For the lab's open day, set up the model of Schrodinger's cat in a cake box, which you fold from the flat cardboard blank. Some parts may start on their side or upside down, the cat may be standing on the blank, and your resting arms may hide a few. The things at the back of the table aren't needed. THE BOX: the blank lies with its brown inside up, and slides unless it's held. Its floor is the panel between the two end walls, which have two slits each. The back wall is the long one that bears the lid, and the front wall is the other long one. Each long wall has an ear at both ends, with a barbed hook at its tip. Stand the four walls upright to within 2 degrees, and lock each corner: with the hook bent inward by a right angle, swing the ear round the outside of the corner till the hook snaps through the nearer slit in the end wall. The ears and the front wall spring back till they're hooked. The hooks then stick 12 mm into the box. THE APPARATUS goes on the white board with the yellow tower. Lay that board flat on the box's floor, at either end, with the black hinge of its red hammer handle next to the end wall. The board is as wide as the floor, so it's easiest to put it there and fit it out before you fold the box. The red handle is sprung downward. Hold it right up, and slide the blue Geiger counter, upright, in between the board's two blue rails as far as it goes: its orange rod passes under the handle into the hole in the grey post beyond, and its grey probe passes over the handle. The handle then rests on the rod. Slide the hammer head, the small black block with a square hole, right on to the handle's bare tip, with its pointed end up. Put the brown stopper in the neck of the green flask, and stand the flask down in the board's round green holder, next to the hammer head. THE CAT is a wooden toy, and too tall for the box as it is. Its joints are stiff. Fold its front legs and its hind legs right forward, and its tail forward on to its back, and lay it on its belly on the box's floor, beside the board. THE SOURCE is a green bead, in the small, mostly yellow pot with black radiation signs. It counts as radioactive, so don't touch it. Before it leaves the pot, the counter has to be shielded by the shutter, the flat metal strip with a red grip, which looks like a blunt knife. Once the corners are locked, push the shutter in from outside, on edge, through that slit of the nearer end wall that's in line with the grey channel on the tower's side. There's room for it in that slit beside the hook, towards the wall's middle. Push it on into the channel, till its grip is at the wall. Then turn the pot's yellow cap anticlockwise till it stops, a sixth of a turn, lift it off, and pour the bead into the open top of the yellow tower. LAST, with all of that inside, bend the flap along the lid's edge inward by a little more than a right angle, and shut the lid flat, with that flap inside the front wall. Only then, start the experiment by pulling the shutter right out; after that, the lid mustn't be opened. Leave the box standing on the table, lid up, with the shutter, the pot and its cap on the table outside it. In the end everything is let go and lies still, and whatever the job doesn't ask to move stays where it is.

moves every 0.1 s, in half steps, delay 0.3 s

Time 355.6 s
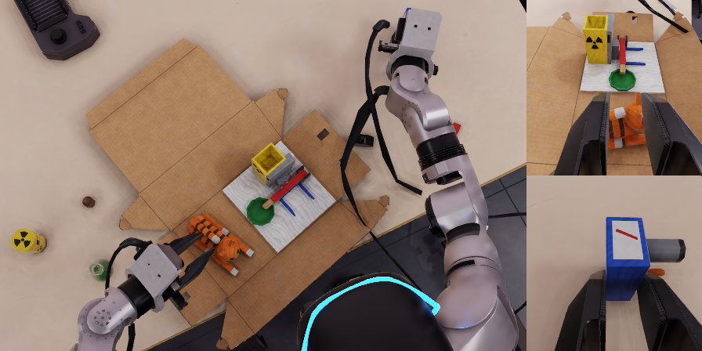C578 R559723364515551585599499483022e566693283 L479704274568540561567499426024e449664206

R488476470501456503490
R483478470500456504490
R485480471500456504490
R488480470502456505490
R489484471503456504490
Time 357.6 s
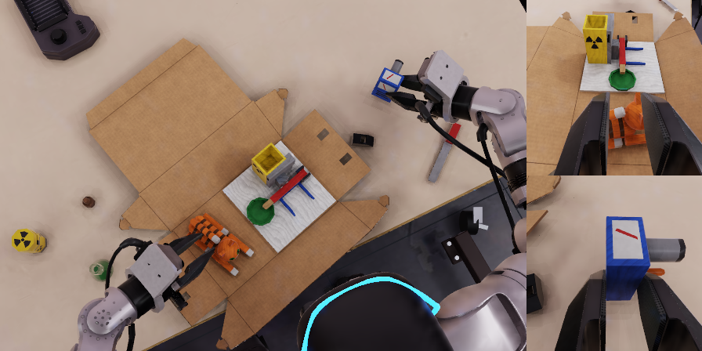C578 R548718336423551537544501590022e590684274 L479704274568540561567499426024e449664206

R509508500
R508510502
R507512503
R506512505
R508508506
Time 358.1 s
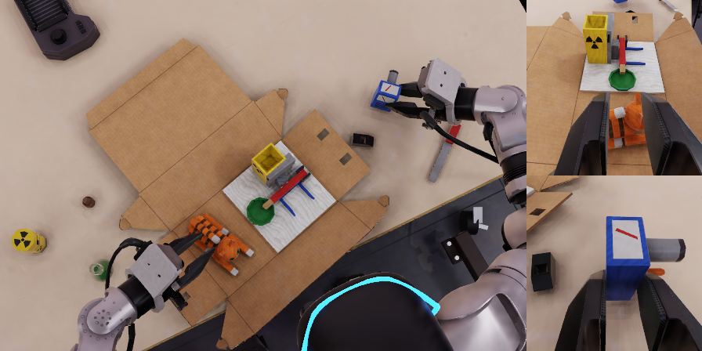C578 R548721333418551526531500595022e587685276 L479704274568540561567499426024e449664206

R509502504
R509498504
R507496503499504502520
R507496503499504502520
R507496503499504502516
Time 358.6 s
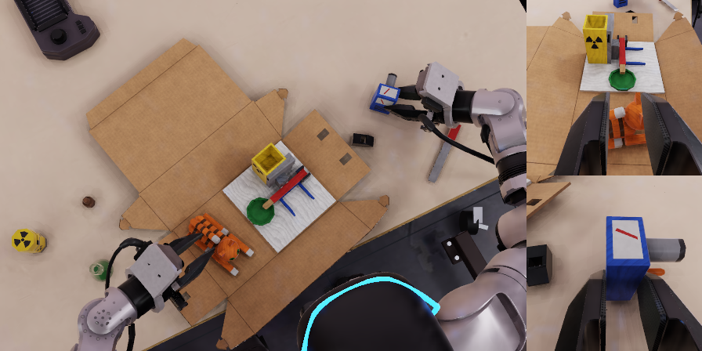C578 R548723333418551526531500595022e586687276 L479704274568540561567499426024e449664206

R507496503
R505496503
R505498503
R504500502
hold
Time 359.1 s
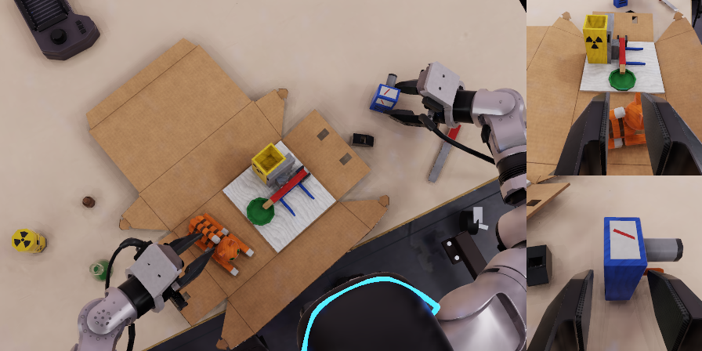C578 R549723333418551527531501595041e586687276 L479704274568540561567499426024e449664206

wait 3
R518476495
R536454488503500499500
R536446475503510499500
R522452466501518503500
R504458464502528505506
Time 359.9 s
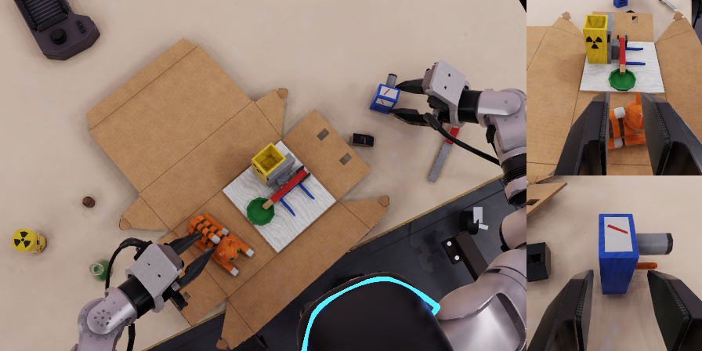C578 R552721333419552528533500594041e588685274 L479704274568540561567499426024e449664206

R494458471506536507506
R489462475506540505506
R488462483507540503500
R488468488507540503505
R493474488505542503500
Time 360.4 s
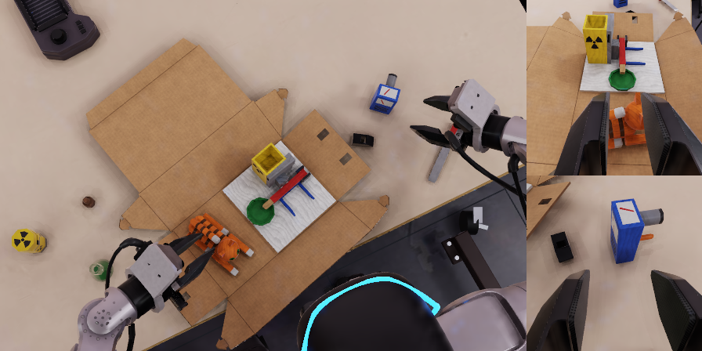C578 R558716324427554543551501586047e600677262 L479704274568540561567499426024e449664206

R495482487505544503505
R495486487504544502500
R496492489502544501506
R496498489499544502500
R495502491497544501505
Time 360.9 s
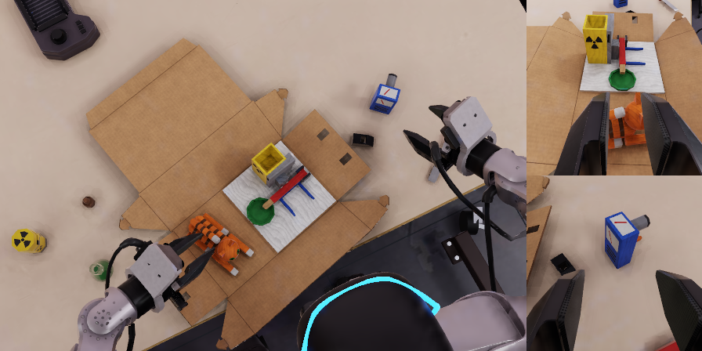C578 R557711321444551565576499565054e603675253 L479704274568540561567499426024e449664206

R493508490496542500500
R494512493496542500505
R494518493496544500500
R491520496496544500500
R488522497495544497500
